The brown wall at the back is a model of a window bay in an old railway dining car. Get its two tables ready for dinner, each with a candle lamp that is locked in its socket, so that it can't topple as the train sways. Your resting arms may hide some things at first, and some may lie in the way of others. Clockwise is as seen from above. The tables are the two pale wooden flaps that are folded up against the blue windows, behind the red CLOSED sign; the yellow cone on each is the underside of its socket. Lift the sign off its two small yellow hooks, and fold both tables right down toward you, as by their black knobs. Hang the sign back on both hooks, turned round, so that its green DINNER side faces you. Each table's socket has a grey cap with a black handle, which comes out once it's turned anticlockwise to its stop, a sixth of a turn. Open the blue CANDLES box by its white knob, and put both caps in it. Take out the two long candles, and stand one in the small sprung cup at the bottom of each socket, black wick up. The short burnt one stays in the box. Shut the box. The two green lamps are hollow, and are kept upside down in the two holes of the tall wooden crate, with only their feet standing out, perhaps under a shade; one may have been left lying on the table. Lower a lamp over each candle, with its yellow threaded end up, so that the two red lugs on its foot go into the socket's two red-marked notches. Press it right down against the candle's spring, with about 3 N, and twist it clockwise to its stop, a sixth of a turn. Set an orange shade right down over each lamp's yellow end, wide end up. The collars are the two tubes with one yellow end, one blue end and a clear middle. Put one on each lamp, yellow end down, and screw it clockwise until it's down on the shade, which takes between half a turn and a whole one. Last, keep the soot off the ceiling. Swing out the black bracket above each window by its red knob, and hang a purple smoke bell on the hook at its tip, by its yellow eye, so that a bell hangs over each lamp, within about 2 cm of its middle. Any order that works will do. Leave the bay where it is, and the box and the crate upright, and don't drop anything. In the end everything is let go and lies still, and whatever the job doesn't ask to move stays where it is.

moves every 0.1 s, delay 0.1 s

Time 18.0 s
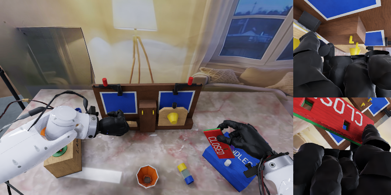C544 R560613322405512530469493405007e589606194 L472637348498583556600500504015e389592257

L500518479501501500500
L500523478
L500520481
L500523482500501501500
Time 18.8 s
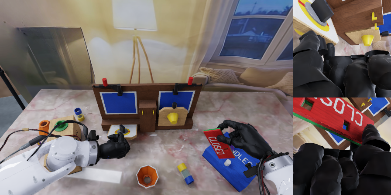C544 R560613322405512530469493405007e589606194 L473651335498579561600500503014e386594248

L499526491500500500500
L499521495501500500500
L498518497
L498515498
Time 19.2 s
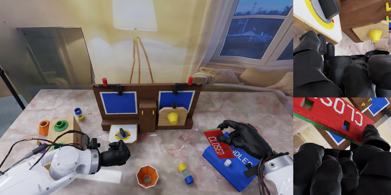C544 R560613322405512530469493405007e589606194 L473660332499578562600500502013e388597247

L498512499501499500500
L499509500
L498508500
L498507501
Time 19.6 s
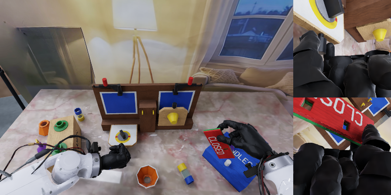C544 R560613322405512530469493405007e589606194 L473664332499578563600500503013e389598246

L498508501501500501500
L498508501
L498506501
L499503501
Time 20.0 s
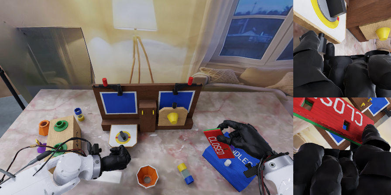C544 R560613322405512530469493405007e589606194 L473667332498577563600500502013e390600246

L499501501
L498500501500500500518
L498500501500500500518
L499500501500500500510
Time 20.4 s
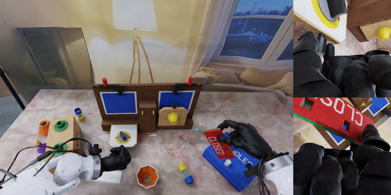C544 R560613322405512530469493405007e589606194 L473668332498577563600500503021e390600246

hold
hold
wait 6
L499491500
L499483500
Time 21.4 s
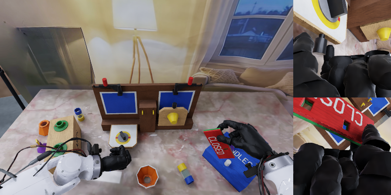C544 R560613322405512530469493405007e589606194 L473667332498577563600500503026e390599246

L505472503
L510466504
L522463511500500499500
L530466516498500499500
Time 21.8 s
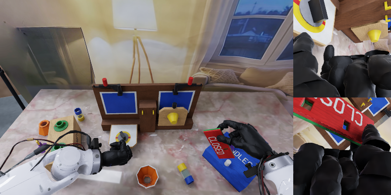C544 R560613322405512530469493405007e589606194 L475657333498578562600500503026e389597248

L540465520498501499505
L543465522499502499505
L545465522499502498505
L543469522498501499500
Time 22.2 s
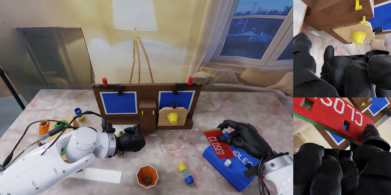C544 R560613322405512530469493405007e589606194 L490644340499580560600500502030e396601257

L544470522497501499505
L544470522
L543469522498501499500
L543469521497501499500
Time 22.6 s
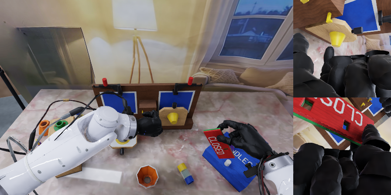C544 R560613322405512530469493405007e589606194 L507633348500583556600499501035e410603269

L537472520498500500500
L531479518498500500500
L525485515
L516490509
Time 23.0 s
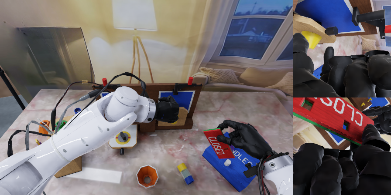C544 R560613322405512530469493405007e589606194 L521623356501585553600498501035e423601280

L512495509499500501500
L510499511498499501500
L510498511
L509499509
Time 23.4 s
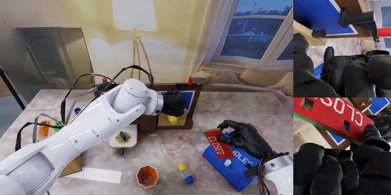C544 R560613322405512530469493405007e589606194 L526620360500585552600499502035e429598284

L507499507499500501500
L506500506e506491508
L505500505
L504500506500499501500
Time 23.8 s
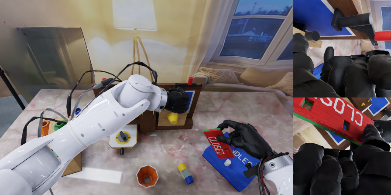C544 R560613322405512530469493405007e589606194 L529620363500586551600499502035e432596287

L505499505
L505499504
L503500502
hold
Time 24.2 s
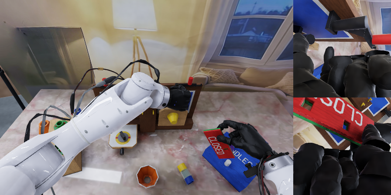C544 R560613322405512530469493405007e589606194 L531619365499586551600499503035e434594288

hold
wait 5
L499509502
L499516505499500501500
L499520505
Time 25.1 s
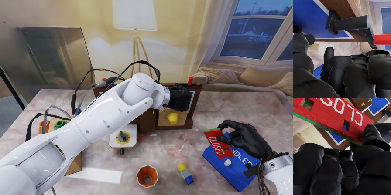C544 R560613322405512530469493405007e589606194 L531621365499586551600499503035e435594288

L500512503
L499508502
L499508502
L499510502
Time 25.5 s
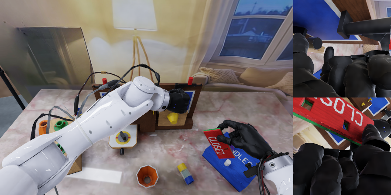C544 R560613322405512530469493405007e589606194 L531626367498587550600500503035e436594288

L500510502
L500507501
L500507501
L500508502
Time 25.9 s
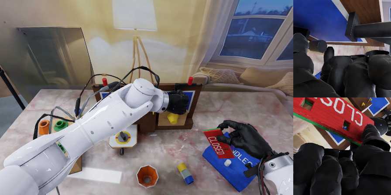C544 R560613322405512530469493405007e589606194 L531628368498587550600500503035e437595288

L499508501
L499504500500500500473
L500502500500500500473
L500501500500500500492
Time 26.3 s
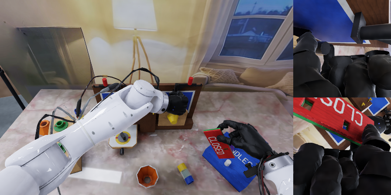C544 R560613322405512530469493405007e589606194 L531630368498587550600500503018e437595288

hold
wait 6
L500502492
L501502485501500500500
L502504474502501500500
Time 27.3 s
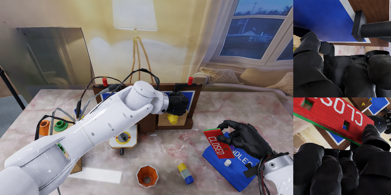C544 R560613322405512530469493405007e589606194 L531630367498586551600500504015e436596287

L502506468
L502510464502501500500
L502514464503500500500
L502510476
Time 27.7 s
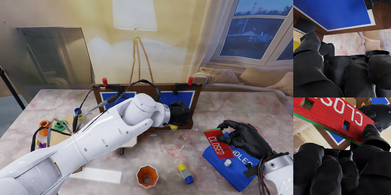C544 R560613322405512530469493405007e589606194 L531633355498584554600500503014e431602281

L502513477501501500500
L501518473
L501516478
L501519480501501500500
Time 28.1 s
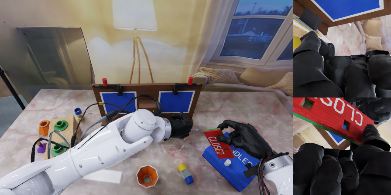C544 R560613322405512530469493405007e589606194 L531638346498583556600500503014e428607276

L501524478503500500500
L501521480
L501526481500501501500
L500528483502500501500
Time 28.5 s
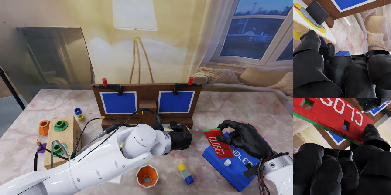C544 R560613322405512530469493405007e589606194 L532645340499581559600500503013e426610271

L500523486
L499525489500500501500
L499525492502500500500
L498527492
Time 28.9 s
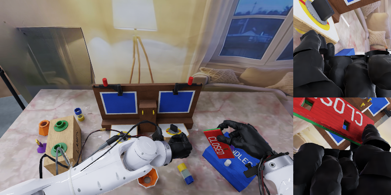C544 R560613322405512530469493405007e589606194 L532653335499579561600500503013e426612268

L498522495
L498519498501500501500
L498516499
L498513500
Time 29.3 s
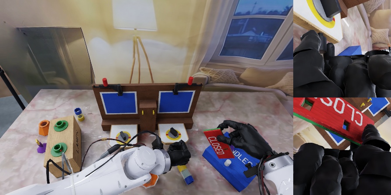C544 R560613322405512530469493405007e589606194 L532661333499578562600500502012e427614266

L498509500
L498508501
L498508501501499500500
L498508501
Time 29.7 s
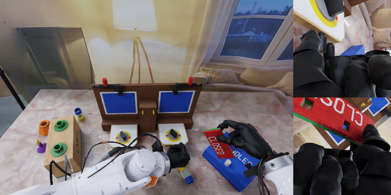C544 R560613322405512530469493405007e589606194 L532665333499578563600500502012e428614265

L498508502
L498507502
L498504502
L498501502e498497504
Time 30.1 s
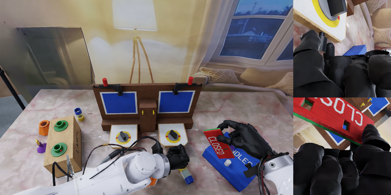C544 R560613322405512530469493405007e589606194 L532667333499578563600500502012e428615265

L498500502501499501519e498497504
L498500502501500501519
L499500500500500500509
hold
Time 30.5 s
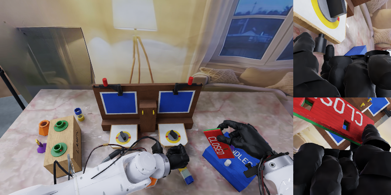C544 R560613322405512530469493405007e589606194 L532667333498577564600500503025e428614265

hold
hold
hold
hold
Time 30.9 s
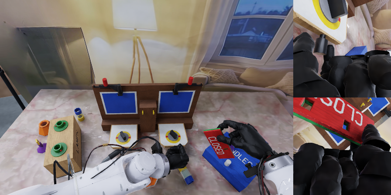C544 R560613322405512530469493405007e589606194 L532668333498577563600500503025e428614265

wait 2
R496503501503496497496
R491505502506493494496
R488508503507490492496 L500492500
R485509502508488491496 L500483500
R485510502508487491496 L498473502499499499500
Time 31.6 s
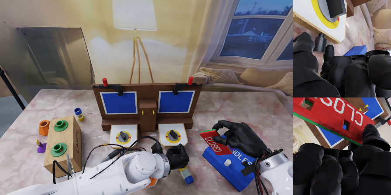C544 R556615322404518521480504402007e591607198 L532666333498578563600500503025e427614266

R485510501508487491496 L495468504498499498500
R485510500509487490496 L487471506494497494500
R484510500509487490496 L480476506490496492500
R485510500509486491496 L474482507488495491500
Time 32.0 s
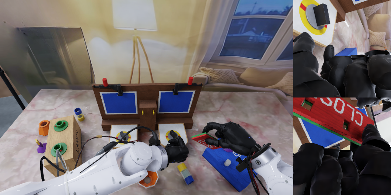C544 R550619322405531505500518402007e594608205 L529655334501582557600495505025e422612266

R485510499509486491496 L473484507487495490500
R486510499509487490496 L470486508486494490500
R486509498509487490496 L470486508486494490500
R487508499509487491496e511494522 L470486508486494490500
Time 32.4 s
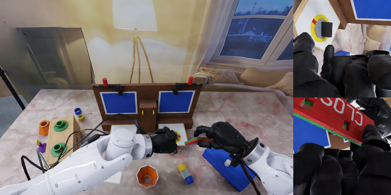C544 R544623321411545492523528407007e596609213 L518649336509591539598484515025e415611263

R488508499509487491496e515490523 L470487508486494490500
R488509497509486490496 L470486507487494490500
R488508497509486490496 L469486507487494491500
R488507498509487491496e508492523 L470486506486494490500
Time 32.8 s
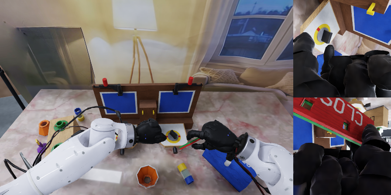C544 R539627320421559482545535418007e599607221 L507643339520596520593474526025e409609260

R488506499509487492496e511489524 L470486506486494490500
R489509497509486490496 L469487506486494490500
R488508497509486490496 L468488507486494490500
R488506498509487491496e508488524 L467488507486493491500
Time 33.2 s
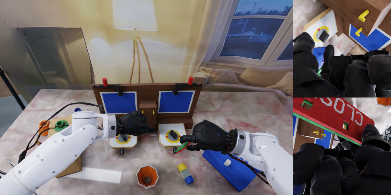C544 R534631319435572476565537433007e602605230 L496637341534594502586468539025e404608258

R487506498509487491496e510484525 L468488506486493491500
R490509497509486489496 L469488505487493490500
R489508497509486491496 L468489506487493490500e484489497
R488507498509486491496 L479495504492496495500e486488500
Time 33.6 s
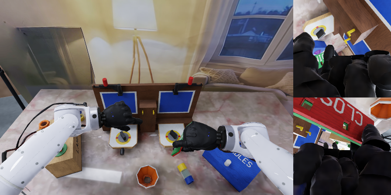C544 R529634317450583475581534452007e604601239 L484631343548587486577466553025e401606256

R487507498508486491496e504484526 L490501503
R488506498509486491496e506480527
R492510497509486489496
R491509497509486491496
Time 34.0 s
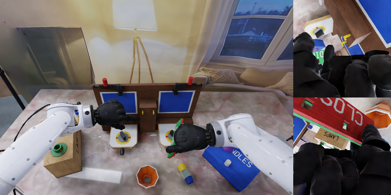C544 R525637316467592478593527474007e604596248 L481630344550585484576467556025e398603256

R490508497509486492496 Le494493503
R491508497509486491496e499484523 Le493492503
R491507497509485491496e499482524
R494508497509485490496
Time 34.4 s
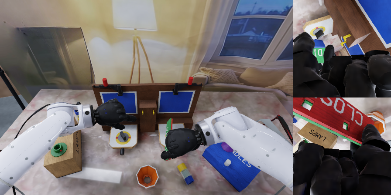C544 R521641315483597485599516496007e603592256 L480630344550585484576467556025e397602257

R493508498509485492496
R491508498509485492496
R491508499508486492496
R490507499508485492496e490485523 Le495493502
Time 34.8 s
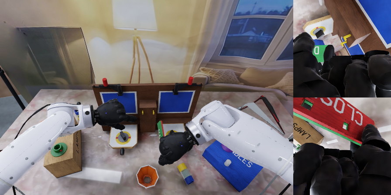C544 R518645314499600495598502518007e600588264 L481630344550585483576467556025e396601257

R491507500509485492496e489483523 Le494493503
R492507502509485491496
R490506502509485491496
R489504503508486492496
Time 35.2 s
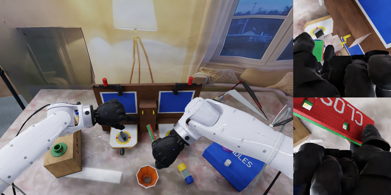C544 R514648314511599508592487538007e596584272 L480630344550585484576467556025e395600257

R491503503507489494496
R493503504506491495496
R495503503505491495496e490486514
R494502504506491495496e489484515
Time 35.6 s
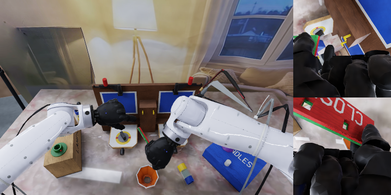C544 R511649315517597519583475550007e591581278 L481630344550585483576467556025e395600257

R496502505507492494496
R496502504505494495496
R498501501502497498496
Le497496502
